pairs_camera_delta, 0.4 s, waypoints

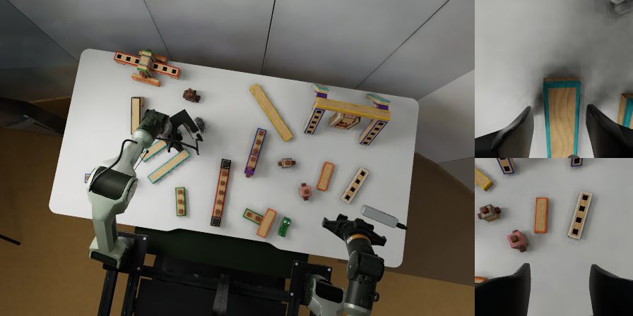R 308 166 1044, 12 -32 94, 95 31 -2, 46. L -223 -78 1292, 0 11 99, 60 80 -9, 49. Camera 1295, 0 -11 -99

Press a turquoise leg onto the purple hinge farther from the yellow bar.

R: position x=+0 y=+0 z=+0 rotation rx=+0.0 ry=-0.1 rz=+0.0 grip=+1 | L: position x=-1 y=+3 z=+2 rotation rx=-0.5 ry=-0.1 rz=+0.4 grip=-1
